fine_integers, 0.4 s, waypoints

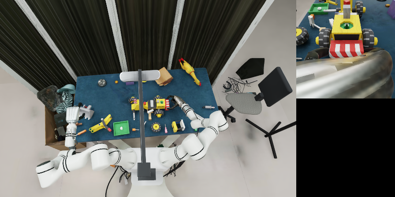R 435 -189 80, 0 89 -45, 100 -1 -1, 71, tips -9 76 138, -18 137 151, -18 82 83, -33 77 73, -53 77 67. L 354 432 240, 58 -34 -74, 81 12 58, 49, tips -3 85 144, 13 129 162, 19 77 104, 39 77 99, 54 76 80. Camera -154 7 1356, 45 -3 -89, -6 -100 0
43501,-18858,7959,-15562,-15335,-9473,7107,-873,7571,13789,-1836,13694,15149,-1803,8217,8261,-3260,7732,7307,-5252,7722,6742,35425,43211,24033,16995,17173,2279,4898,-335,8501,14416,1281,12897,16175,1950,7677,10445,3901,7695,9870,5420,7562,8045

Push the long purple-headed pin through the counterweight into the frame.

43709,-18942,11105,-15556,-15324,-9549,7807,-866,7644,13737,-1836,13695,15149,-1803,8217,8261,-3260,7732,7307,-5252,7722,6743,35433,43209,24049,16993,17177,2291,4918,-337,8525,14396,1279,12915,16178,1950,7677,10445,3897,7692,9859,5418,7562,8042
